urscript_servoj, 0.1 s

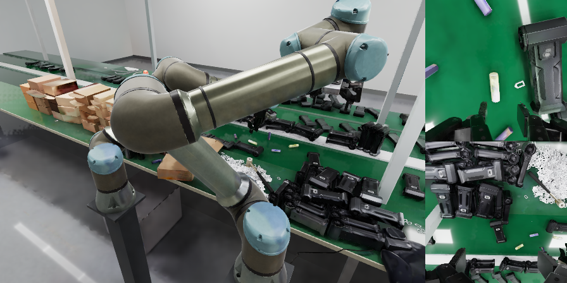R joints 46 -127 111 -95 -70 -41, 374 -353 426, 48 2 -88, -3 100 1, 88. L joints 55 -41 59 -103 -76 -107, 747 29 76, 7 24 -97, -95 30 1, 40. Camera -440 -410 710, 75 45 -49, 51 -86 0
servoj([0.7985, -2.2246, 1.9428, -1.6603, -1.2196, -0.7193]) # right
rq_move(0) # right
servoj([0.9643, -0.7219, 1.0233, -1.8019, -1.3310, -1.8677]) # left
rq_move(139) # left

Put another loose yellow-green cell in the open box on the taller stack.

servoj([0.9544, -0.6736, 0.9698, -1.7857, -1.3251, -1.9183]) # left
rq_move(138) # left
